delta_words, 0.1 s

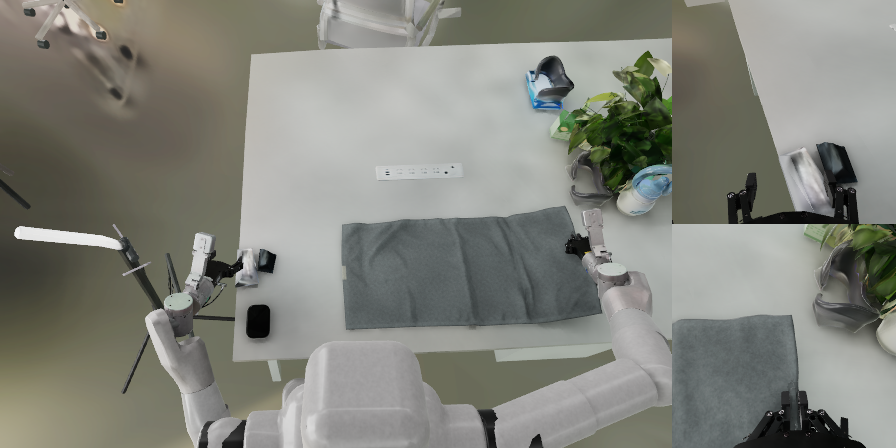R 704 1143 532, 16 62 77, 95 -29 4, 9. L -303 1103 452, 19 59 79, 97 1 -24, 70. Camera 1225, 0 89 45, 100 0 0

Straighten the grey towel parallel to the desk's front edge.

R right 7 down 40 near 1 tipnear 1 ccw 1 tipright 1 close 9
